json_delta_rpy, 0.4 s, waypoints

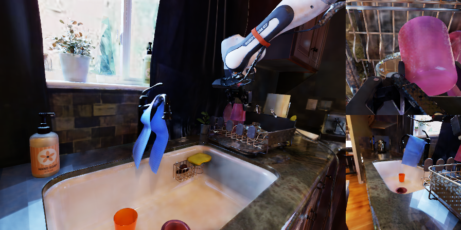R 591 -232 424, -5 -40 -92, 100 -9 -2, 61. Camera 140 574 516, 76 -62 -18, -62 -78 8

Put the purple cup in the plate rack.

{"arm": {"position": {"x": 1.9, "y": -17.9, "z": -4.2}, "rotation": {"roll": -2.1, "pitch": -0.8, "yaw": -0.4}, "grip": 0.24}}
